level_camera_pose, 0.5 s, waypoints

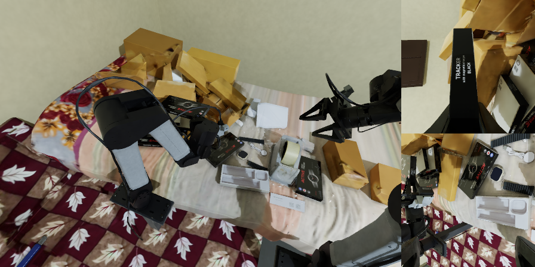R 343 420 386, -59 71 39, 70 69 -20, 81. L -7 529 523, -9 14 99, 4 99 -14, 19. Camera 755, 1 77 64, 100 -1 0
R586605347441571539570569480081 L498632381491514599504599486019

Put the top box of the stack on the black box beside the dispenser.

R574604358418548531546588488080 L523615368546500589521597489000
